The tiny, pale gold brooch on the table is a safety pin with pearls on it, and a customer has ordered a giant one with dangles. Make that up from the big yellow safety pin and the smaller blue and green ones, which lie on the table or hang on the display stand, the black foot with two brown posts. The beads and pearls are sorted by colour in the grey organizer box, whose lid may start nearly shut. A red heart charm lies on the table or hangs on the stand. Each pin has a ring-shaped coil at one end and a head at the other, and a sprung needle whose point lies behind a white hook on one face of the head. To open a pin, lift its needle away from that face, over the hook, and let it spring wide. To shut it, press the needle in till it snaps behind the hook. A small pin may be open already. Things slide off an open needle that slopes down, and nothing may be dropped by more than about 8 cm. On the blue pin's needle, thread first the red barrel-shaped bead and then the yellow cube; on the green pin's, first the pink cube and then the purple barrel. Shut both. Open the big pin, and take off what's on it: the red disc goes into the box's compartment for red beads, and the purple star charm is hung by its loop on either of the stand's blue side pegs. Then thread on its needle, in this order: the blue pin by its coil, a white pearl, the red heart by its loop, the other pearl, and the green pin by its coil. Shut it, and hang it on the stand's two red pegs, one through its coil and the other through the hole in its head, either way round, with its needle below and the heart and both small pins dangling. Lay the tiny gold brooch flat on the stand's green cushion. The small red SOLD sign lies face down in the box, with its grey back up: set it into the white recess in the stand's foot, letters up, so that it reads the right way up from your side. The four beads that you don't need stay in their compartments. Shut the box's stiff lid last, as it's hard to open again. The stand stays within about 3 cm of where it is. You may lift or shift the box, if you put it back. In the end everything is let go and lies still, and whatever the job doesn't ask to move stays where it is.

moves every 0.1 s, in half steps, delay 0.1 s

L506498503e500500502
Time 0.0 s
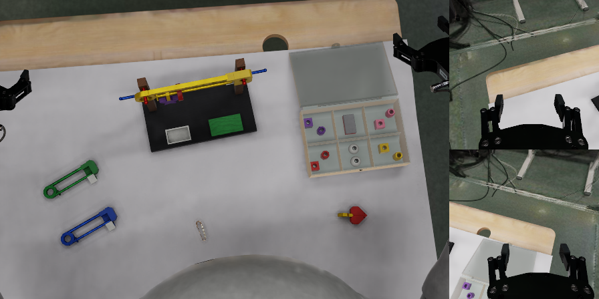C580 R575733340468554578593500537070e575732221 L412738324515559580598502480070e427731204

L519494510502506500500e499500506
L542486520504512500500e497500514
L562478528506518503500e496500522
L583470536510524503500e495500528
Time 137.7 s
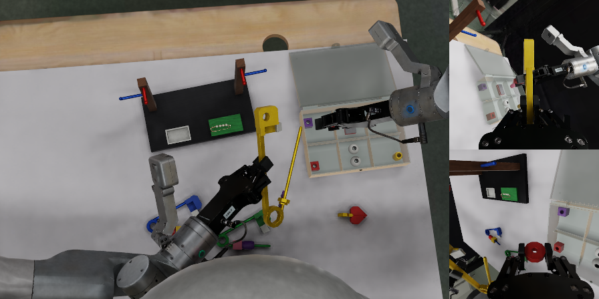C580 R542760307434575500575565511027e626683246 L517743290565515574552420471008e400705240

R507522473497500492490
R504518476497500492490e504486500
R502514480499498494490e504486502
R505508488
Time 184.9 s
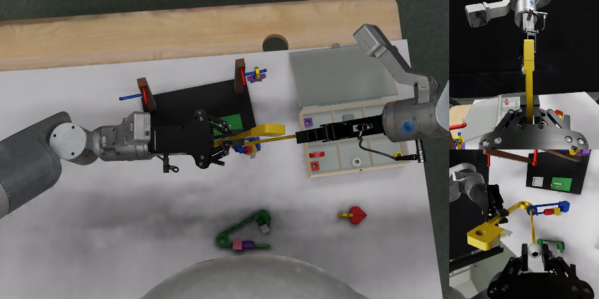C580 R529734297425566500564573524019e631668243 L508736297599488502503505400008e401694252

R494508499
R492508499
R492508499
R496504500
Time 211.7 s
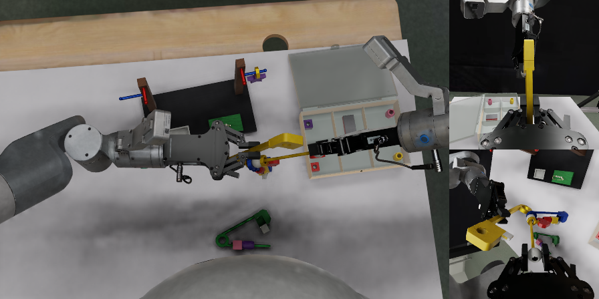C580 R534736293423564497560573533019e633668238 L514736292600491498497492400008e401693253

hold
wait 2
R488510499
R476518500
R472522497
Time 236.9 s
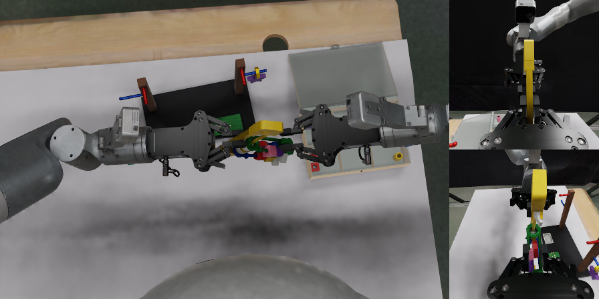C580 R521732294406533495495501600016e630673245 L508728295597477501501497400008e400694250

R512502503
R506500503
hold
hold
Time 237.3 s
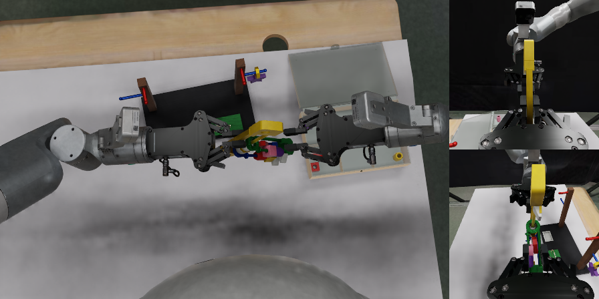C580 R523732295406533495495502600016e630672244 L508728295597477501501497400008e400694250

hold
R532506503
R560512504
R548512505
R525518509493514491512 L497506506499498512493
R517526512485524484512 L493512511498498522493
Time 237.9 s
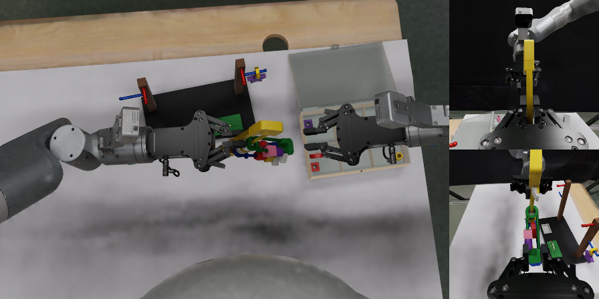C580 R531734296406534496497502600018e631671242 L508728295598479502501496400008e399693250

R519532510484528480509 L488508515500496524493
R519530510484526480500 L488508515500496524493
R519528510484526480500 L489508513500496524493
R519528514486526481500 L489508513500496524493
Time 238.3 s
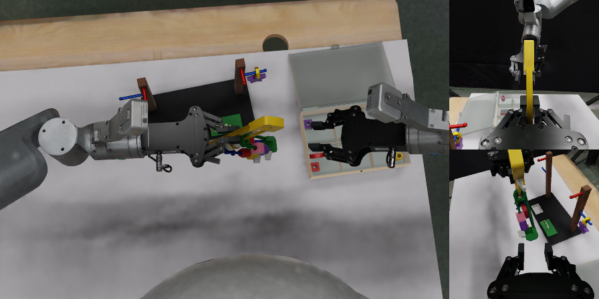C580 R535741298413548509518513598028e633668238 L506732297600497504504495400008e395687250

R517526512486526481500 L489508513500498524493
R517526512484526480500 L490508515500498524493
R517526512484526480500 L490506515500496524493
R519526516486528481500 L491506513498496524493
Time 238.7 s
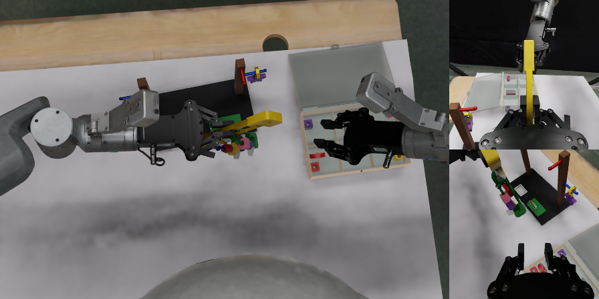C580 R539747301424562519539520590028e633667236 L503735300599515506507495400008e392681249

R517526516486526481500 L491506513498496524493
R517526514486526482500 L491508513500498524493
R513524513488526483500 L491508513500498524493
R515524514486526481500 L490508515500496524493
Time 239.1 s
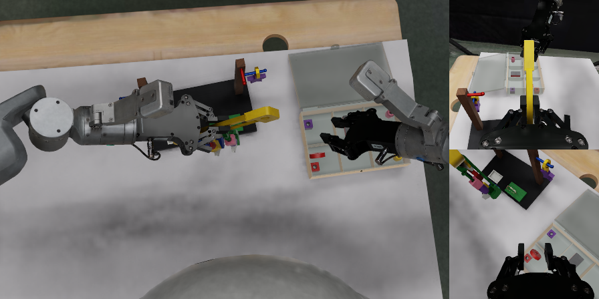C580 R543754304438574526560523577028e633668237 L501738303594533508510494401008e390675249

R513524513486524481500 L491506513500496524493
R513524515486524481500 L491508513500498524493
R513526513486524482500 L491508513500498524493
R514526518486524482500 L493508513500498524493
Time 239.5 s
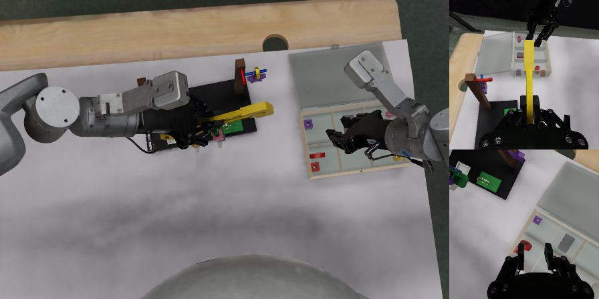C580 R547760306455585527576521561028e631670242 L498740305586550510514495401008e390670250

R516526518486526481500 L495508512500498524493
R514526518486526481500 L495508514500498524493
R513526515486526481500 L493508513500498524493e511490515
R514526518486526481500 L493508513500498524493e512490517
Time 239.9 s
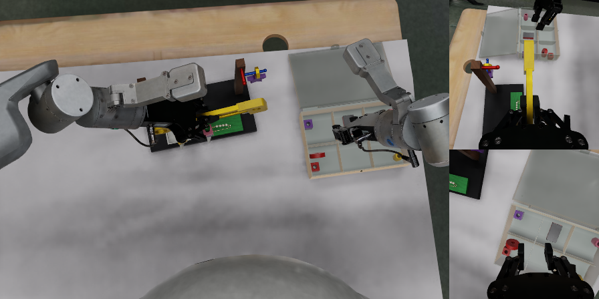C580 R552766309474593524590515542028e628674249 L496744308575565511517497402008e392666253

R511522515488522483500 L497504512500498520493
R509518515489518485500 L499502510500498518493
R507516513491516489500 L499504508499498514493
R503508510497508494500 L502500504499500508493
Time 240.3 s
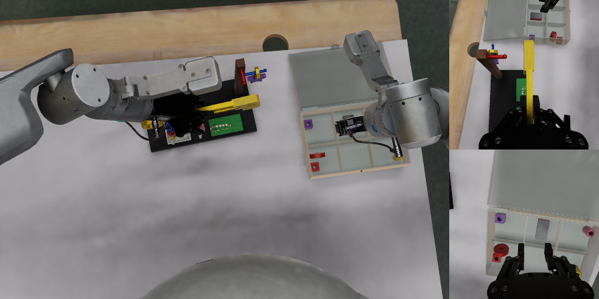C580 R555771311489598517596507526028e623678256 L494745310564576512520499402008e395664256

R503506508498506496500 L500502504499500506493
R505508507497508494500 L499504506499500508493
R505510507495510493500 L499504506499498508493
R503510506495510493500 L499502506501498508493
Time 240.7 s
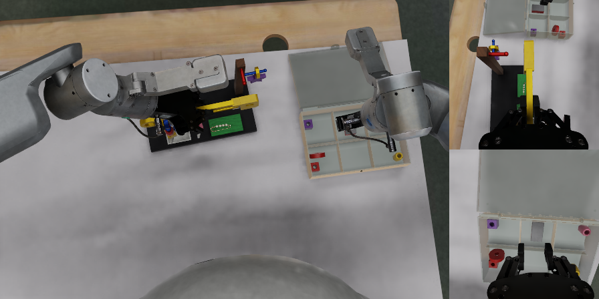C580 R556773312494599515598503520028e620679259 L493746311559580511520499402008e396663258

R505508509495510493500 L498502504501500508493
R503508506497508494500 L500502502499500508493
R501504506
hold
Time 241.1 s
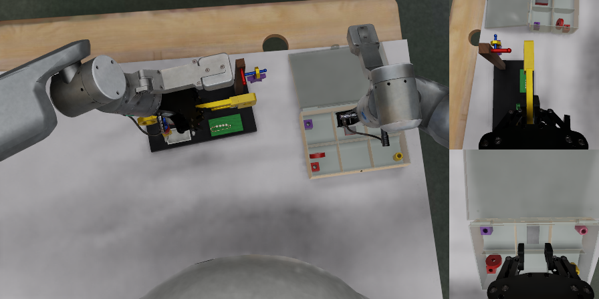C580 R557775313499599512599499514028e618681262 L493747312555583511521500402008e398662260

hold
hold
hold
hold
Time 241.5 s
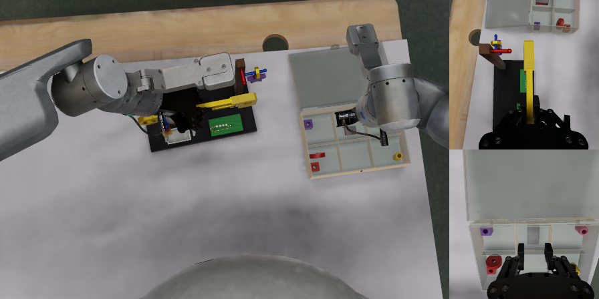C580 R557775313499599512599499513028e618681262 L493747312554583512521500402008e398662260

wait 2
L499498508
L499498514
L500498516498502500493
L500496516
L498498518
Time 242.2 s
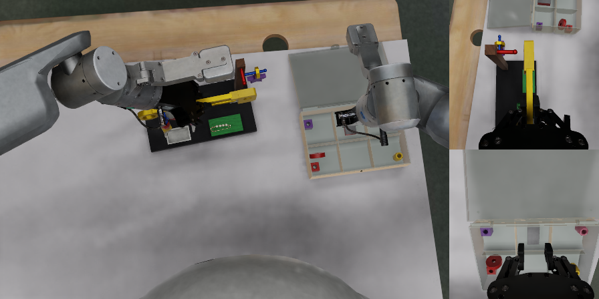C580 R557775313499599512599499513028e618681262 L493747314554583510521499402008e399662261

L496500518
L496500516
L496500516
L499500508
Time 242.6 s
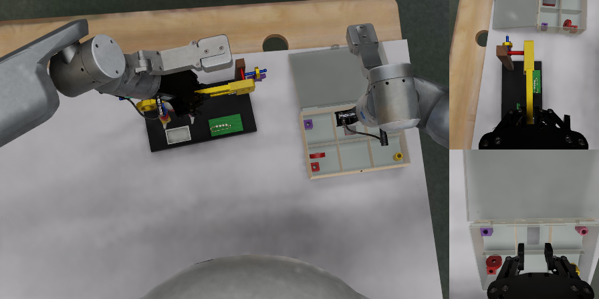C580 R557775313499599512599499513028e618681262 L492746318555583510520499402008e401661262

L499502508
L497502510
L497502510
L497504508
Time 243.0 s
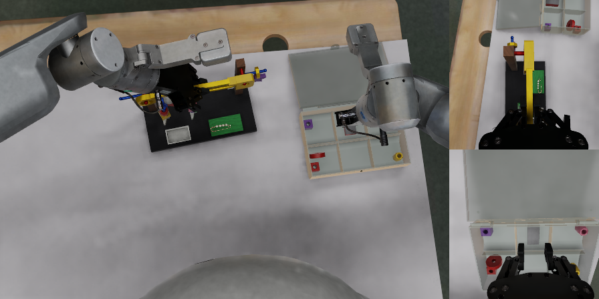C580 R557775313499599512599499513028e618681262 L492746320555583511520499402008e401661263

L499504508
L497506508
L500506502
L500504498
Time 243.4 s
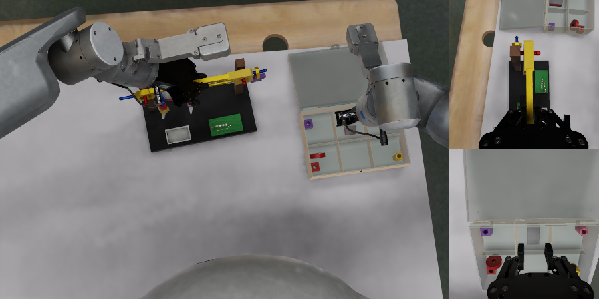C580 R557775313499599512599499513028e618681262 L491747322555583511520499402008e402661264

L500502496
hold
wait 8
R500516498 L500500500500500500514
R500530496500498500500 L500500500500500500512
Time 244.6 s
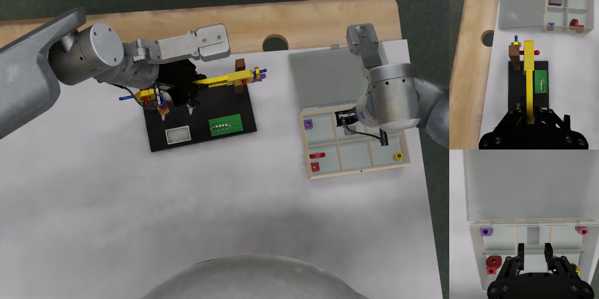C580 R557775313499599512599499513028e618681262 L491747322554583510520499402008e402661264

R501536494 L490486499500500500510
R500530496 L482474496
R500524500 L480470500
R500520498 L484474500
